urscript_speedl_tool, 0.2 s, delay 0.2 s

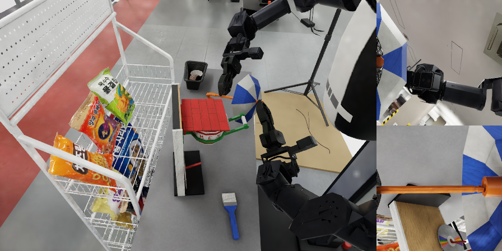R 136 615 787, -33 46 -82, -57 -79 -21, 8. L 261 563 662, -17 -38 91, 66 64 39, 15. Camera 763, -1 71 70, 100 1 0

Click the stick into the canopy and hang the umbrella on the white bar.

speedl(in_tool([0.000, -0.002, 0.002, 0.00, 0.00, 0.00]), a=5) # right
rq_move(255) # right
speedl(in_tool([0.003, 0.000, -0.001, 0.00, 0.00, 0.00]), a=5) # left
rq_move(255) # left
